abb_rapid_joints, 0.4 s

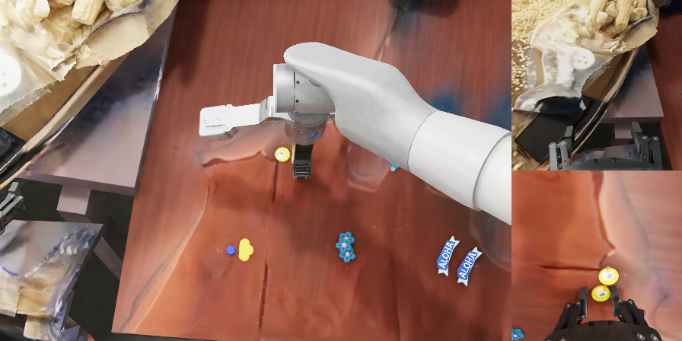R joints 70 16 -100 -55 22 46 54, 489 -103 15, -1 1 -100, 98 -18 -1, 28. L joints 4 15 -21 -116 13 54 -51, 464 314 201, 78 -23 -57, -29 -96 -1, 70. Camera 119 36 1151, 30 -6 -95, -19 -98 0
T_ROB_R: MoveAbsJ [70.1,15.5,-100.2,-54.7,21.8,46.4,53.9], vmax, fine, tool0;
T_ROB_R: g_MoveTo 28.4;
T_ROB_L: MoveAbsJ [3.8,15.2,-20.8,-116.5,12.8,54.1,-51.4], vmax, fine, tool0;
T_ROB_L: g_MoveTo 70.4;

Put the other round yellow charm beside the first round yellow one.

T_ROB_R: MoveAbsJ [76.6,22.4,-99.8,-67.2,22.3,52.8,57.2], vmax, fine, tool0;
T_ROB_R: g_MoveTo 70.4;
